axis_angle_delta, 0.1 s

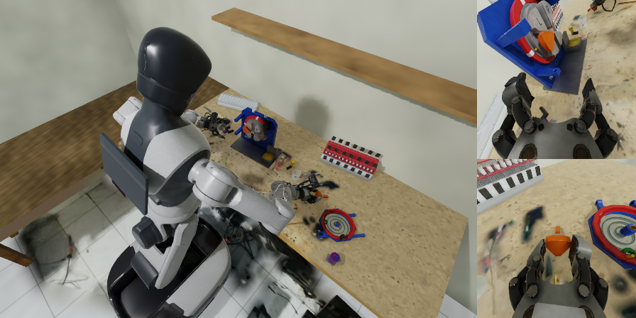R 523 -468 41, 74 -59 -33, -63 -78 0, 48. L 482 184 138, 49 -86 -17, -82 -38 -44, 99. Camera -269 -590 1164, 47 43 -77, 67 -74 0

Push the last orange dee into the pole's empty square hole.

right position: -0.1 0.1 0.0; rotation: 0.68 0.55 0.48 0.2; gripper: 0.2
left rotation: -0.68 0.65 0.34 0.1; gripper: 10.0
